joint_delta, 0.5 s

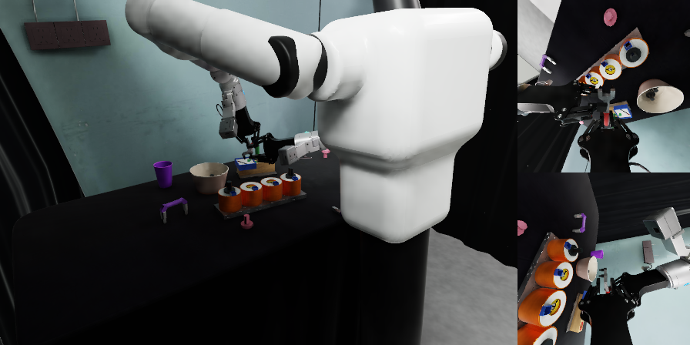R joints 60 43 -100 -112 -18 33 -12, 440 52 176, 72 65 -24, 20 14 97, 24. L joints -112 20 122 -80 52 -49 -3, 485 30 182, 11 -37 -92, 63 74 -22, 14. Camera -438 532 525, 80 -46 -39, -50 -87 -1

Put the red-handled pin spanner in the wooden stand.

R495477505526502501493499 L500500500500500500500486
